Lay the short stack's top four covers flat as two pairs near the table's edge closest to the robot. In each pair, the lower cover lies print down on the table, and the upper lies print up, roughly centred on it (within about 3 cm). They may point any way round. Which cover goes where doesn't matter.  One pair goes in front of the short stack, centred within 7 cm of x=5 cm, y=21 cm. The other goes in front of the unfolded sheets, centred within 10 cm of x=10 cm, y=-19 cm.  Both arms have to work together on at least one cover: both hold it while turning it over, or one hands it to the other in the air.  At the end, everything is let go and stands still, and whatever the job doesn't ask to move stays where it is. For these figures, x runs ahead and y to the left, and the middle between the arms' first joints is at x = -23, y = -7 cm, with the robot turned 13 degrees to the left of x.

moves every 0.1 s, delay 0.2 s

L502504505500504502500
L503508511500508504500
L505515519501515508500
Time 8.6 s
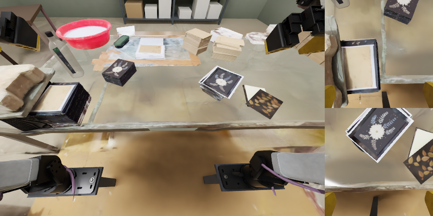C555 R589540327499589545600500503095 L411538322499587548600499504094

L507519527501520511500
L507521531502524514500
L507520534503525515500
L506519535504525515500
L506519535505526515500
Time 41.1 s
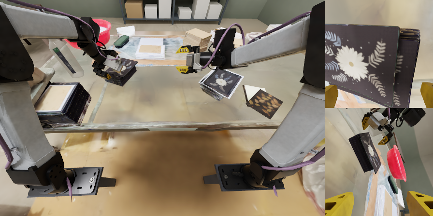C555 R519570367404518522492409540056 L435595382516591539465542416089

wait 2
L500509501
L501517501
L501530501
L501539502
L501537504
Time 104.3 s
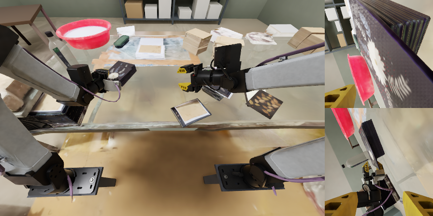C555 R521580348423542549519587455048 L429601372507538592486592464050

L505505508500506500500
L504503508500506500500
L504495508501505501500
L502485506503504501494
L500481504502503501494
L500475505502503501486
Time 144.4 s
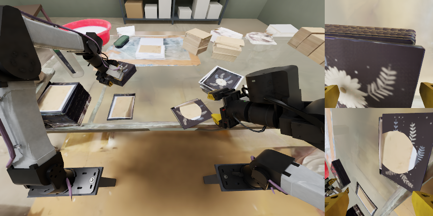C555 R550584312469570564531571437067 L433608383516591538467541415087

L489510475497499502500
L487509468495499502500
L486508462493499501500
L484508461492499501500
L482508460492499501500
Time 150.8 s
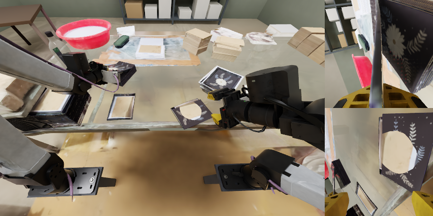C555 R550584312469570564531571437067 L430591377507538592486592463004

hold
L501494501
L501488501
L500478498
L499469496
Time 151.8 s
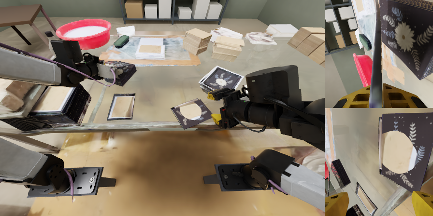C555 R550584312469570564531571437067 L432577371506542591484590460004

L507506468488483503497
L504507465487481503497
L501502468490481503497
L505496468492481502497
L505493468492480502497
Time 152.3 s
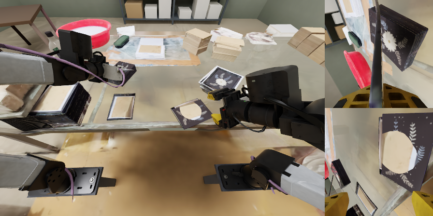C555 R550584312469570564531571437067 L442578357494556582484581444004

L504493471493481501497
L506494467492481500497
L504496467492480500497
L503496467492480500497
L499497477495484501497
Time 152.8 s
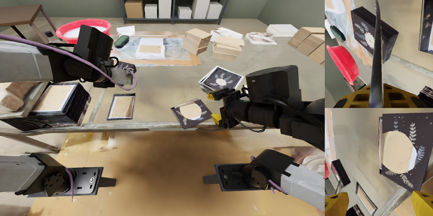C555 R550584312469570564531571437067 L449576345481566572491572431004

L495506483496486501497
L495514486496488502497
L497515489496489502497
L500511493498491501497
L499508498501493500497
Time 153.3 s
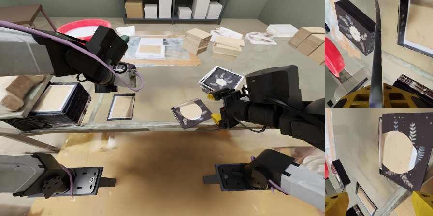C555 R550584312469570564531571437067 L451578336473573563499565424004

L498506502503494500497
L498507504503495501497
L498510505503496502497
L498512504503497502497
L497513504503497502497
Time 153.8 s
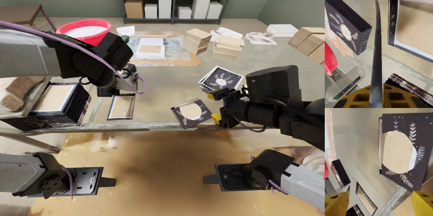C555 R550584312469570564531571437067 L452580334471574561503564423004

L498510505503497501497
L498507506503497501497
L498505506504497501497
L498505505503497501497
L498505505503497501497
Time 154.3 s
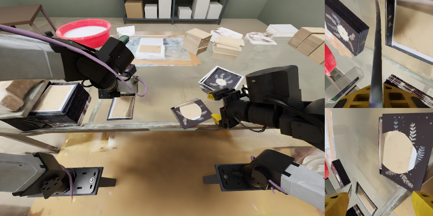C555 R550584312469570564531571437067 L452582334471574561502564423004

L498505505503497501497
L497504504502497501497
L498502503
L499500502
hold
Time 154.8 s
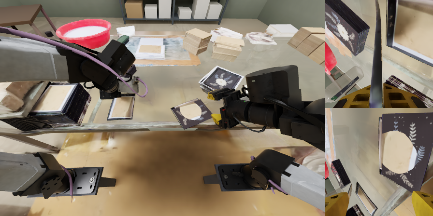C555 R550584312469570564531571437067 L451583335469573561504565424004

hold
hold
hold
L499511500
L497520501
L498524501
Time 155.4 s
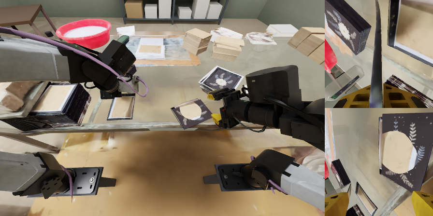C555 R550584312469570564531571437067 L451583335468572562504566425004

L499521502
L501511503502501499514
L501505501502501499506
L501506495501501500520
L501508491500501500514
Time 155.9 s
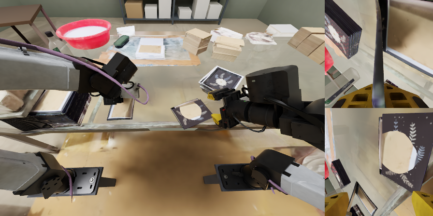C555 R550584312469570564531571437067 L451591335468572561504566425012

L501520485500500500524
L502529481500500499515
L502522486501500499507
L502524491501500498506
L503527494503499498506
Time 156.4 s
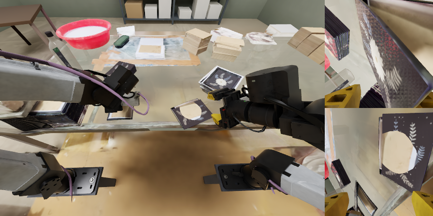C555 R550584312469570564531571437067 L450600328467573560502564423040

L503527493502500498506
L503523492
L505508491503500498500
L506501487503499497500
L504499480
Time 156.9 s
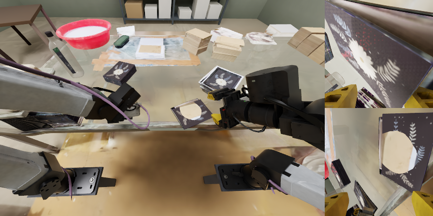C555 R550584312469570564531571437067 L450609325467572561503565424047

L501497476
L498492476
L496489477
L495478480
L493469482
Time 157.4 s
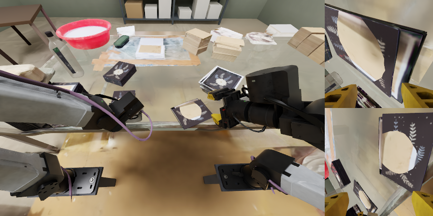C555 R550584312469570564531571437067 L453608318470572563504567426048

L493456487498499502513
L495446493499499502513
L495451495498499503513
L493461493497500504507
L490476491496500505507
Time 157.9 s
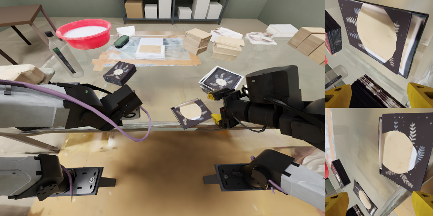C555 R550584312469570564531571437067 L454592315471571564507569428063

L491483492496500505500
L493487494497501503500
L496490496
L497492497
L498493497
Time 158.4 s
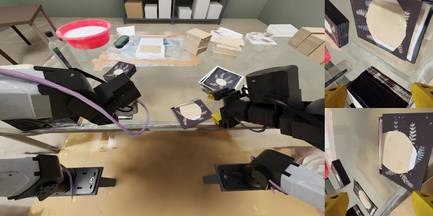C555 R550584312469570564531571437067 L452587314468572562505567426069

L499493498
L499493498
L500493499
L500495499
hold
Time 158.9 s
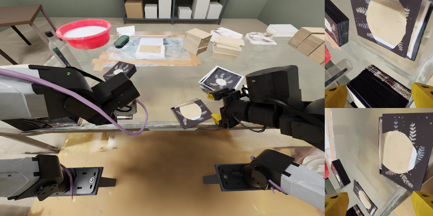C555 R550584312469570564531571437067 L452586313468572562504566425069

hold
hold
hold
hold
hold
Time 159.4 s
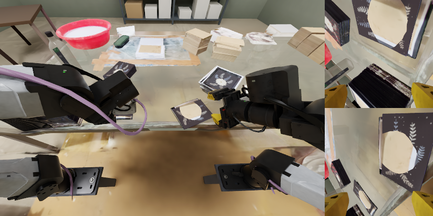C555 R550584312469570564531571437067 L451585313468572562503566425069

hold
hold
hold
hold
hold
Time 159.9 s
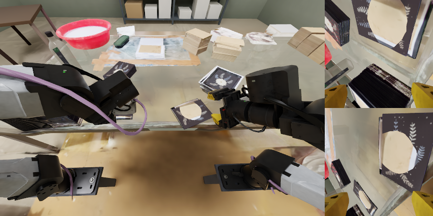C555 R550584312469570564531571437067 L451585313468572562503566425069

hold
hold
hold
hold
hold
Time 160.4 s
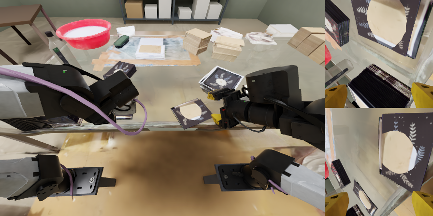C555 R550584312469570564531571437067 L451585313468572562504566425069

done
